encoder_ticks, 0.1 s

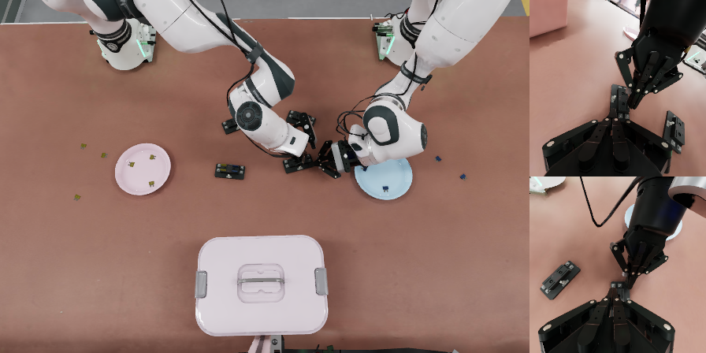R joints 47 49 7 -86 32 147 -80, 425 125 44, -13 44 -89, 96 27 -1, 3. L joints -7 33 -21 -125 -80 147 116, 453 162 22, -6 -74 -67, -90 -24 35, 0. Camera 869 28 1034, -35 -3 -94, -1 100 -2
2582,2604,2127,1071,2414,3725,1139,3,1964,2428,1814,626,1141,3717,3370,0

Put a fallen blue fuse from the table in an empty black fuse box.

2581,2623,2130,1087,2416,3736,1134,0,1964,2428,1814,626,1141,3717,3370,0
